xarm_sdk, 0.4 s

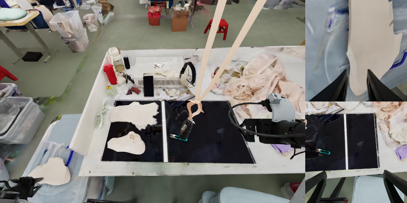R 278 -351 321, 50 -1 -87, 2 -100 2, 98. L 84 626 -73, 38 -1 -93, 93 1 38, 35. Camera 82 -24 716, 60 6 -80, 7 -100 -3
right.set_servo_cartesian([278.5, -351.4, 320.5, 178.4, -30.1, 1.9])
right.set_gripper_position(850)
left.set_servo_cartesian([83.9, 625.8, -72.5, 158.0, 0.7, 90.1])
left.set_gripper_position(304)

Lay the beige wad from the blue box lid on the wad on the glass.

right.set_servo_cartesian([278.4, -351.3, 320.6, 178.4, -30.1, 1.9])
left.set_servo_cartesian([83.7, 623.6, -76.1, 158.1, 0.9, 90.2])
left.set_gripper_position(308)
